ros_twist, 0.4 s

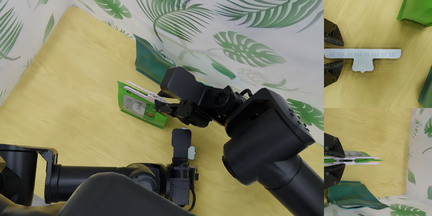R 292 114 246, -7 61 -79, 99 12 0, 12. L 181 -31 15, 17 -1 -99, 46 -88 9, 30. Camera 163 31 987, 15 9 -98, 52 -85 0

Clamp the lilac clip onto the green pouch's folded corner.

right_twist: {linear: {x: -0.002, y: 0.007, z: -0.021}, angular: {x: 0.00, y: 0.00, z: 0.00}}
right_gripper: {position: 0.000}
left_twist: {linear: {x: 0.000, y: 0.000, z: 0.000}, angular: {x: 0.00, y: 0.00, z: 0.00}}
left_gripper: {position: 0.030}
